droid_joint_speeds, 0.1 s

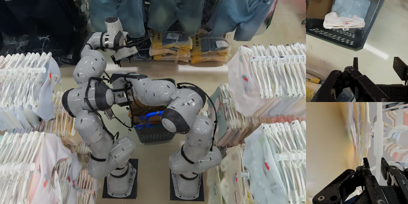R joints 13 15 40 -124 114 127 -57, 297 431 926, -20 98 -7, -1 6 100, 24. L joints 42 22 -47 -97 12 110 -38, 629 208 869, -5 -8 -100, -48 88 -4, 63. Camera -260 -13 1983, 48 2 -88, 3 -100 -1

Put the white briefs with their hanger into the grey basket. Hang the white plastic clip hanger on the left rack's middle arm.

[0.05, 0.08, 0.00, 0.08, 0.00, 0.06, -0.02, 1.00, 0.00, 0.00, 0.00, 0.00, 0.00, 0.00, 0.00, 0.28]
